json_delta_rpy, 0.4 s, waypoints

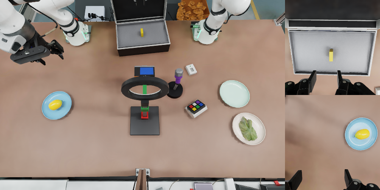R 441 -416 367, 0 0 -100, 35 -94 0, 84. L 1 0 313, 13 0 -99, -11 99 -1, 45. Camera 820 19 943, -33 -1 -94, 0 100 -1

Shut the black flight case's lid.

{"right": {"position": {"x": -0.3, "y": 0.3, "z": -0.4}, "rotation": {"roll": 0.1, "pitch": 0.2, "yaw": 0.3}, "grip": 0.95}, "left": {"position": {"x": -33.0, "y": 0.5, "z": 90.8}, "rotation": {"roll": 0.9, "pitch": 0.6, "yaw": -0.2}}}
